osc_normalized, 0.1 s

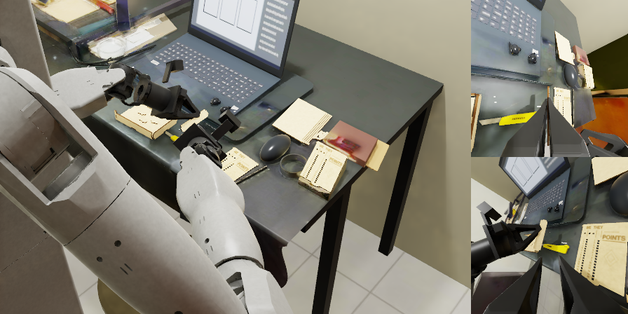R 501 -22 104, 63 63 -46, 22 -71 -67, 28. L 573 60 92, 65 -46 -61, -4 -82 58, 2. Camera -237 -768 1025, 55 48 -68, 65 -76 -1

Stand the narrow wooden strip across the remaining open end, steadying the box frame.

[0.014, 0.077, 0.001, -0.071, -0.055, 0.133, 0.51, -0.008, 0.175, -0.006, 0.110, 0.012, 0.019, 1.00]
